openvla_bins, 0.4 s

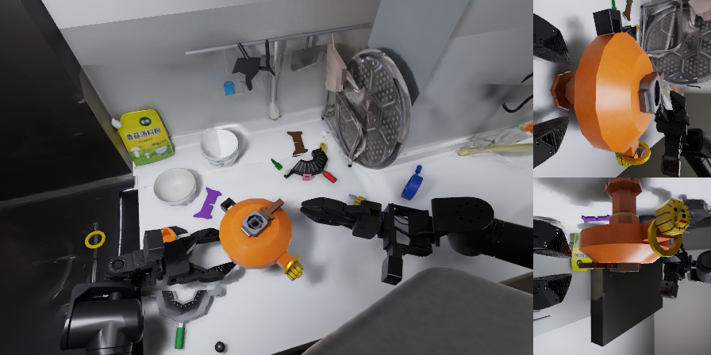R 92 70 688, -97 -19 13, 0 -57 -83, 20. L -85 177 728, 87 -10 48, 38 76 -53, 66. Camera 766, 0 -56 -83

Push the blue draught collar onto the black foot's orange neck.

128 128 128 128 128 128 56 119 129 123 128 128 128 183
